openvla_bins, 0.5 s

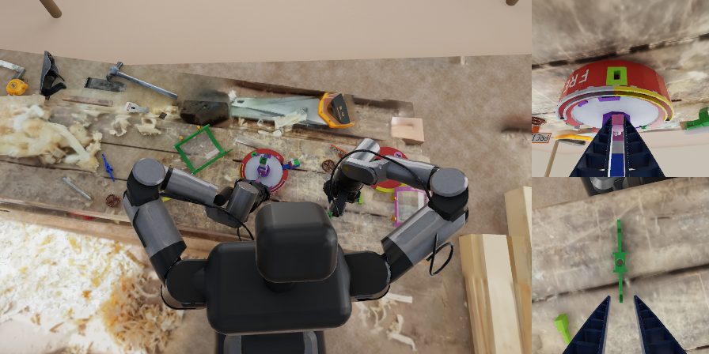R 248 89 1244, -9 53 85, -95 -31 9, 28. L -32 20 1243, 16 -19 97, -95 -30 10, 11. Camera 1271, 1 -30 -95

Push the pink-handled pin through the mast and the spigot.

128 128 128 128 128 128 69 128 125 129 129 126 130 0
